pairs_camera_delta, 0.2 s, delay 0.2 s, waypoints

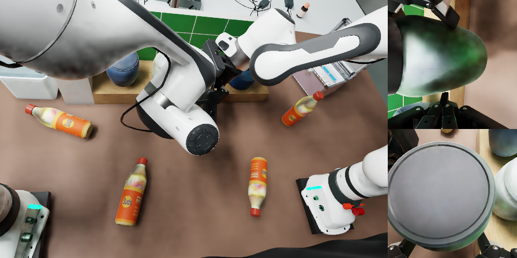R 21 -127 819, -62 46 64, -25 -88 40, 90. L -69 -91 761, -25 -32 91, 1 94 34, 0. Camera 815, 23 -45 -86

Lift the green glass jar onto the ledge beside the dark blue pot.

R: position x=+42 y=-37 z=+3 rotation rx=-0.8 ry=+0.1 rz=+2.3 | L: position x=+58 y=-47 z=+16 rotation rx=+0.0 ry=+1.1 rz=+0.5 grip=-1
